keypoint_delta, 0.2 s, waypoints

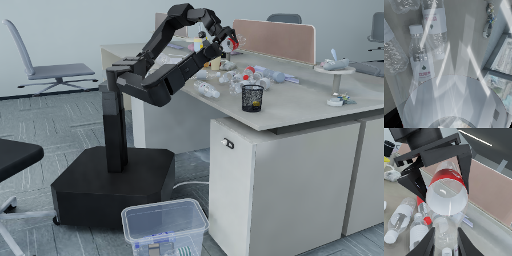R 134 225 1743, 54 -8 84, 72 -46 -52, 21. L 202 224 1841, 61 68 -41, 53 -73 -42, 74. Camera 1189, 0 34 94, 100 0 0

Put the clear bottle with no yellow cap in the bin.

R494504491507493494492503505 L496494503502497497497503502
